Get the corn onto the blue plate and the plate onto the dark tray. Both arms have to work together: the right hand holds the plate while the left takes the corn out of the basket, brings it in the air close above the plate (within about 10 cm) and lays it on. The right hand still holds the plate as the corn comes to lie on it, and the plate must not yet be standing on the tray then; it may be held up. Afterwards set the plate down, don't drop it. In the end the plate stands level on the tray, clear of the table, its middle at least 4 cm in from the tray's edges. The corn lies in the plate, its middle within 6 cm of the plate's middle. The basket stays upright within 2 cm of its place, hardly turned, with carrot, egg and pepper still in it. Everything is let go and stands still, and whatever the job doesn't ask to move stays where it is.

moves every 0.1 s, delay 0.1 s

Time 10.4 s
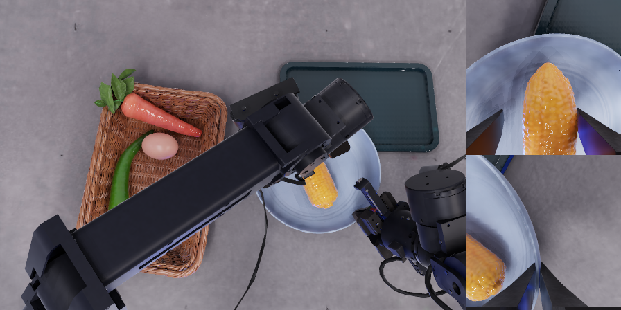C574 R545673274468588534559547434004 L525669298515596523591478535060

R515500522 L481468487501500499505
R519499529 L476475485500500500505
R513499521 L483485491
R512500520501497501497 L482491493500500500506
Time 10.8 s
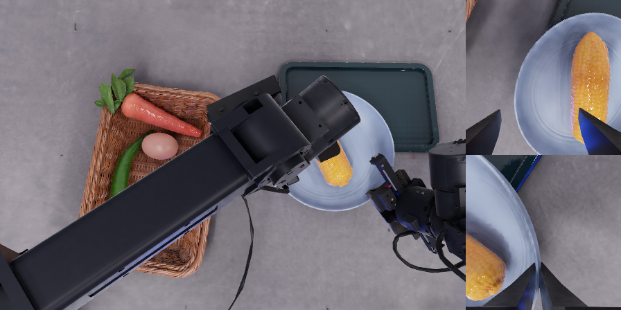C574 R552674284469588535558547433004 L518659293515596524591477535065

R515501524 L477494491500500500506
R516500524 L480492491
R516501525 L484492494
R516502525 L486496494
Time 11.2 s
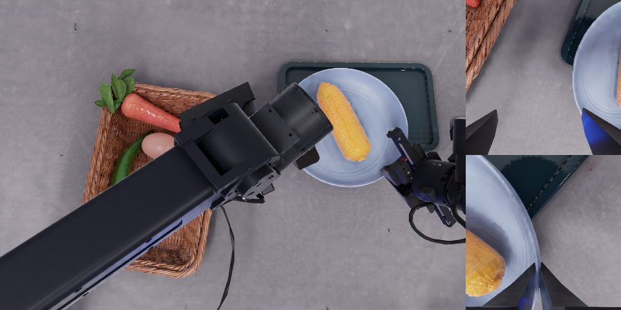C574 R558674293468588534558547434004 L510658289514596523591478536070

R515503522 L487496495
R508502513 L494496497
R505504509 L497496498
R505506509 L497497498
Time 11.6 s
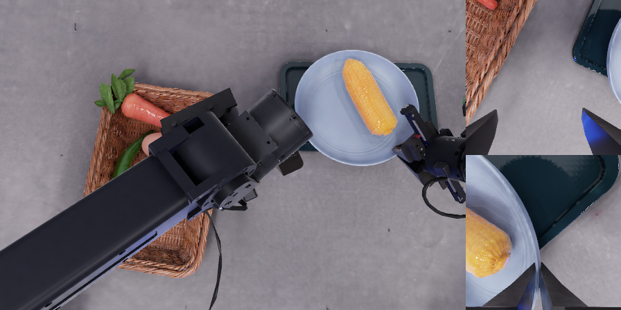C574 R563675300468588534559547434004 L506657288514596524591478536070

R506506510 L496497498
R505504509 L498497499
R503503507 L499497499
R502503506 L499497498
